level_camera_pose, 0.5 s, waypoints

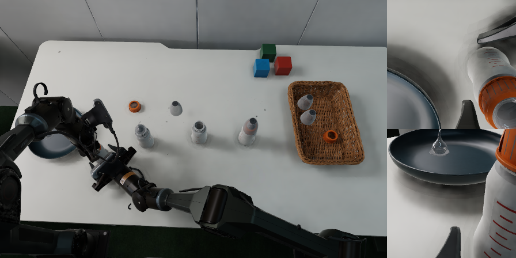R -309 829 281, -73 28 62, 65 1 76, 73. L -315 739 290, 0 100 3, 54 3 -84, 53. Camera 858, -2 91 41, 100 2 0
R423707320427528562565501576073 L421685323500600503554503416053

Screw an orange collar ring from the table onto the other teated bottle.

R439701311429533562566499575074 L430683342500600498592499461054
